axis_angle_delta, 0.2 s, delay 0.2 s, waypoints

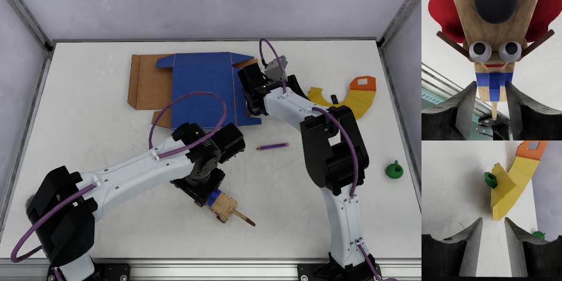R 474 -268 56, 49 -77 -41, -24 -57 79, 30. L 192 14 98, 5 8 -100, 80 -59 -1, 37. Camera -25 -3 869, 42 1 -91, 0 -100 -1

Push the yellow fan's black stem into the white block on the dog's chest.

right position: 0.8 -1.3 -0.3; rotation: 0.07 -0.90 0.43 1.1; gripper: 3.0
left position: 0.1 -0.1 0.0; gripper: 3.6
